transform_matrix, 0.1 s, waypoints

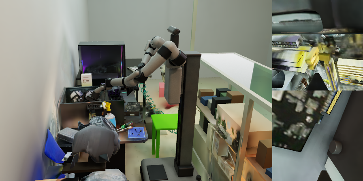R 312 -164 109, 35 9 -93, 87 34 36, 0. L 604 14 75, 39 18 -90, -91 18 -36, 0. Camera 431 1800 863, -9 -94 -34, -100 10 0
right matrix: -0.348 0.871 0.346 0.312 0.937 0.338 0.091 -0.164 -0.037 0.356 -0.934 0.109; gripper: 0.000
left matrix: -0.101 -0.914 0.394 0.604 -0.967 0.183 0.178 0.014 -0.234 -0.363 -0.902 0.075; gripper: 0.000

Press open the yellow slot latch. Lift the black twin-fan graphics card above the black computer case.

right matrix: -0.283 0.875 0.392 0.317 0.959 0.266 0.097 -0.158 -0.019 0.404 -0.915 0.085
left matrix: -0.107 -0.918 0.382 0.603 -0.970 0.181 0.163 0.009 -0.218 -0.353 -0.910 0.059
